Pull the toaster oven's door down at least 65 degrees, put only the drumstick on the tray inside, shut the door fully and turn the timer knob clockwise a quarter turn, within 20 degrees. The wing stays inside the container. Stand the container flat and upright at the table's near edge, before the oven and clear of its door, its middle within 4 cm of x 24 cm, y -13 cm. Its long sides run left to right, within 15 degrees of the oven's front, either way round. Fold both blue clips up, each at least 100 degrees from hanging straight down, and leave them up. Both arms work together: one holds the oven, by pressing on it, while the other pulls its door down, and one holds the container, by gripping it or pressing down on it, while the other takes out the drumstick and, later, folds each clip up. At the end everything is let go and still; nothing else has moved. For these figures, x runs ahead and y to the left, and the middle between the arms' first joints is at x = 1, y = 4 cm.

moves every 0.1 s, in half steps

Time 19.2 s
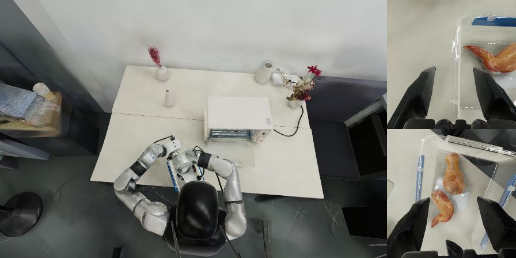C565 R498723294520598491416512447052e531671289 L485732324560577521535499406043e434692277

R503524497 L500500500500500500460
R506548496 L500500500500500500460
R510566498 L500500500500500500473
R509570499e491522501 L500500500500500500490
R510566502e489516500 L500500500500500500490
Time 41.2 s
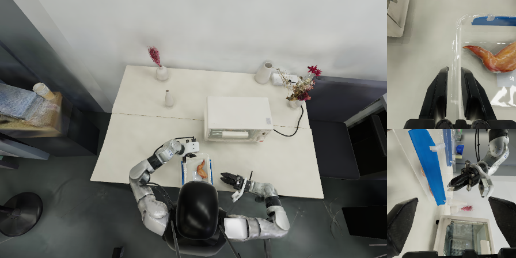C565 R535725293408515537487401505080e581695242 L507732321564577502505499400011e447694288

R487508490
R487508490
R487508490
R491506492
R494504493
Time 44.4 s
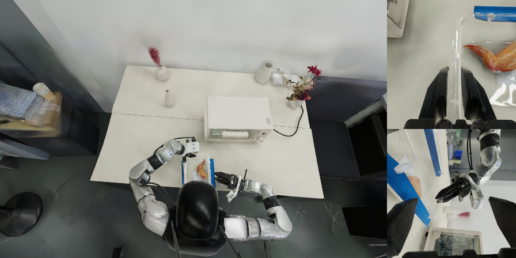C565 R527717292407514533487401506081e582693242 L507732320564577502504499400012e447694288

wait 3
R520512500
R539522501500502500500
R526544500
R502554496
R474538495
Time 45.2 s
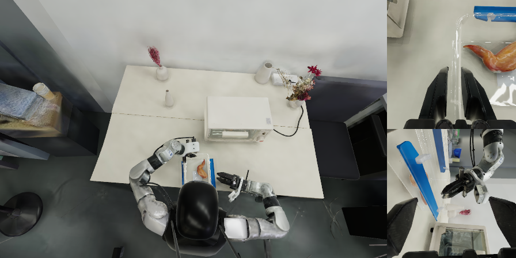C565 R530721293407512535489401505081e581696242 L507732320564577502504499400012e447694288

R463520495
R470496494
R485480496
R498478495
R503474499
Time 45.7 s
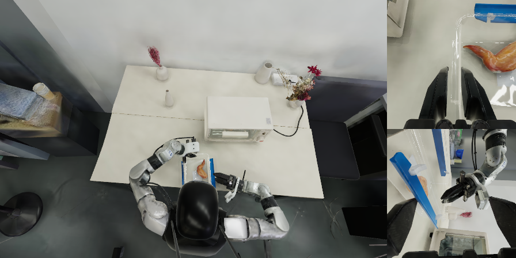C565 R526721292407515534486401506081e581696241 L507732320564577502505499400011e447694288

R501484498
R500492500
hold
hold
hold
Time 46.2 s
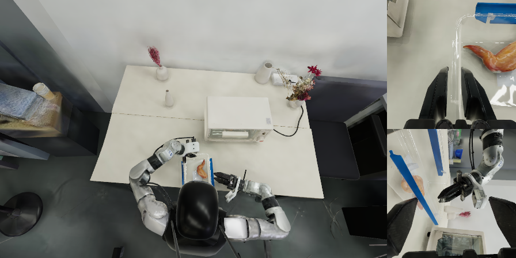C565 R527719293407514534487401506081e581695241 L507732320564577502505499400011e447694288

R523482501498502499461 L499498502500500500532
R547462503496504498462 L499496502500500500532
R543458521477522492475 L497456501501500498524
R523470538459540489494 L497416501503500499505
R501482553445556487500 L467406490538508492500
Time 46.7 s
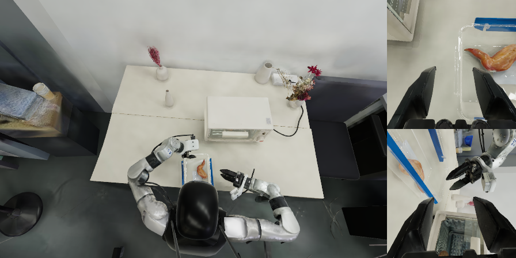C565 R534713297415528544481405523043e584683241 L505724321564577505505503400042e444690286

R491492557437562484500 L437422480571516487500
R485498555436558486500 L429444472590526482500
R485506546436552486500 L447450471594532479500
R483516540433542489500 L462454473594534479500
R481526535427534488500 L461462468593534481500e463474414
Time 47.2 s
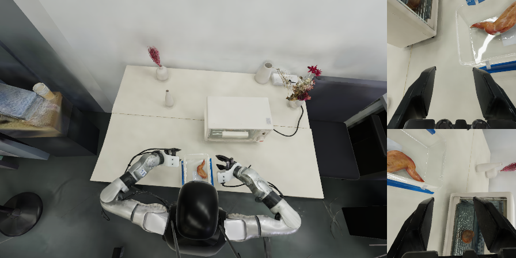C565 R529710309437557553488426566043e582679249 L487719316573558537497556417042e426685265

R469542537414524492500 L470468459594540484500e479484432
R464550539405520494500 L467480451595542486500
R464554543402516495500 L470490444595544493500
R466550544408512497500 L471508435587542496500
R473540538425508498500 L476514440571536498500
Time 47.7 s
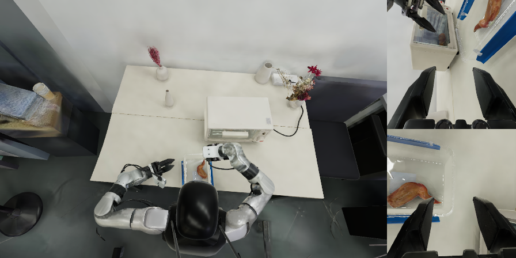C565 R517716317440578515492476597043e570687275 L480717306587525543489594468042e423686253

R479530534439508500500 L475518446558530501500
R495514522468506499500 L484514467532518501500
R503506514488504497500 L490510483512508503500
R506498507 L496506494
R501496507 L500502496
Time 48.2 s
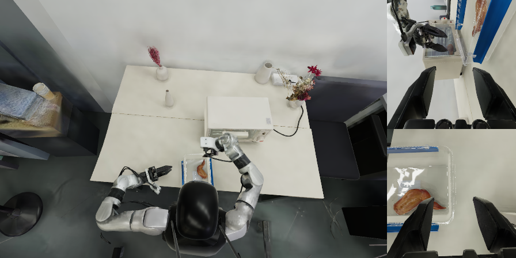C565 R515721321439579495496503600043e560686282 L477719300592514537486599495042e423691250

R498494506 L500504496
R498492506 L500504496
R498494504 L500502496
hold
hold
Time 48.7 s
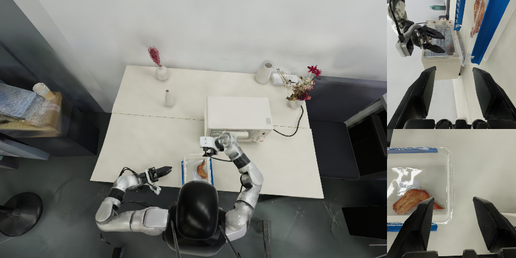C565 R514720321440580496495502600043e560686283 L477720300592515537486599494042e423691249

hold
hold
hold
hold
R489520500 L513518495500498500539
R479538498 L527536492500496500539
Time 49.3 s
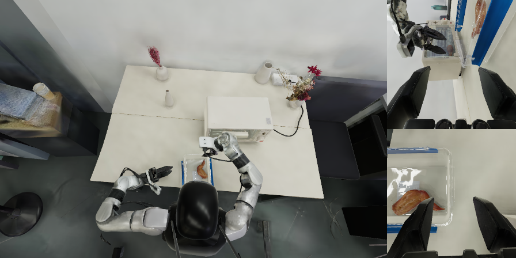C565 R513721321440580495494502600043e559687283 L478721299592514538488599494065e423692249

R475554498 L534544491502496501524
R475558498500500500500 L533542490501498503505
R477556499 L520526493
R478552499 L511514496
R489532500 L505506498
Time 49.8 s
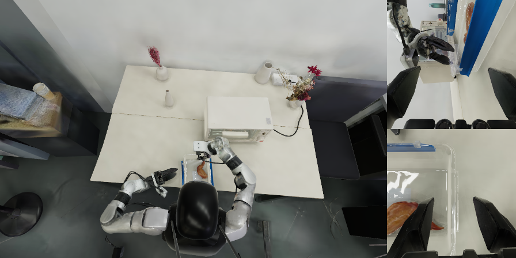C565 R507732320439579495494502600043e555692283 L483726298591514539488599493079e425698247

R497516501 L504504500
R504506500
R503506499
R501506498
R501504498
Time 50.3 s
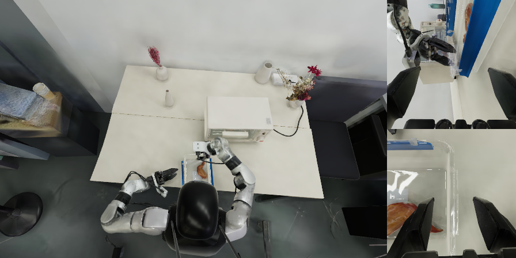C565 R507733320440580495494501600043e555693283 L483727298591514539487599494079e425698247

R501504498
hold
hold
hold
hold
R500500500500498500460
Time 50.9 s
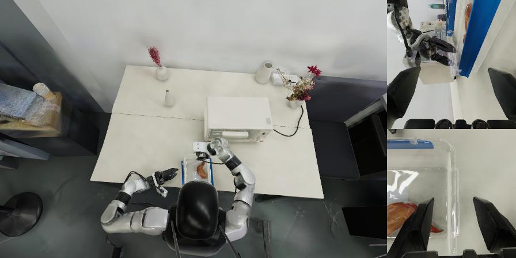C565 R507734320440580495494502600043e555693283 L483727298591514539487599494079e425698247

R500500500500498500460
R500500500500500500472
R500498500500500500489
R500498500500500500489
R500498500500500500489
L519500502
L540502504
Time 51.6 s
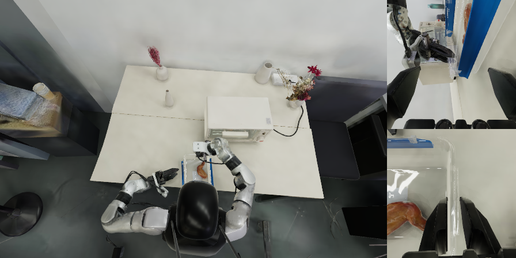C565 R507734320440580495494501600012e555693283 L484727298591515539486599494079e425699247

L550500504
L550500504
L534496502
L520490498
L502486496
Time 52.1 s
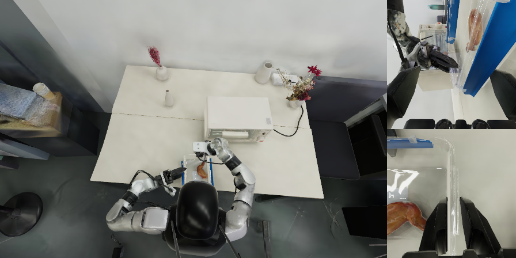C565 R507734320440580495494501600012e555693283 L493727299591515539486599494079e428704249

L493482497
L486480498
L483476499
L487472499
L492468499
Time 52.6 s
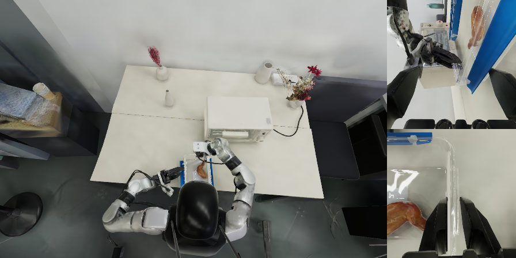C565 R507734320440580495494502600012e555693283 L490724299590516539485599494080e426700248

L498466499
L498466499
L500478500
L500486500
L500494500
